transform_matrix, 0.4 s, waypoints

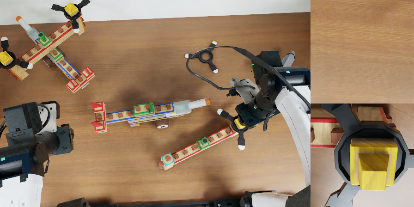R 247 -248 178, -2 1 -100, 39 -92 -2, 38. L 216 282 208, 42 5 -91, 11 -99 0, 55. Camera 30 27 893, 36 -1 -93, -5 -100 -1
right matrix: 0.921 0.388 -0.024 0.247 0.389 -0.921 0.011 -0.248 -0.018 -0.019 -1.000 0.178; gripper: 0.038
left matrix: 0.903 0.110 0.415 0.216 0.099 -0.994 0.047 0.282 0.418 -0.001 -0.909 0.208; gripper: 0.055

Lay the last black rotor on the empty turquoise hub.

right matrix: 0.921 0.389 0.012 0.253 0.389 -0.921 0.017 -0.249 0.017 -0.011 -1.000 0.186
left matrix: 0.903 0.110 0.416 0.216 0.100 -0.994 0.046 0.282 0.419 0.000 -0.908 0.208; gripper: 0.056
